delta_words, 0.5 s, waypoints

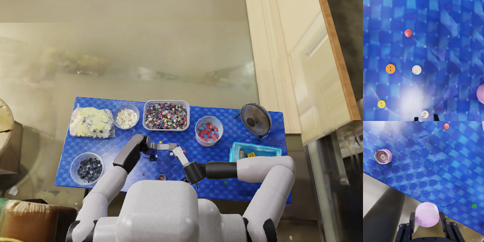R 55 1235 151, 0 100 1, 89 0 45, 42. L -134 1388 300, 16 99 0, 1 -1 -100, 26. Camera 1419, 1 94 34, 100 -1 0

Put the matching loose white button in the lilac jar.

R close 42 L right 2 down 17 away 1 tipaway 0 close 1
